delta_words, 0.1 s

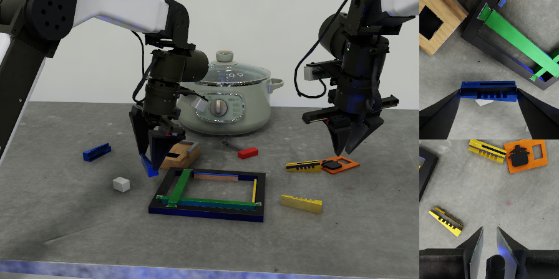R 225 269 636, 1 97 24, 95 -8 29, 16. L -112 308 692, -22 97 -11, 47 0 -89, 67. Camera 368, 0 37 93, 100 0 0

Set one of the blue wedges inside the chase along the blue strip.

R right 3 away 1 tipaway 0 close 1 L right 9 up 3 cw 11 tipleft 1 close 11
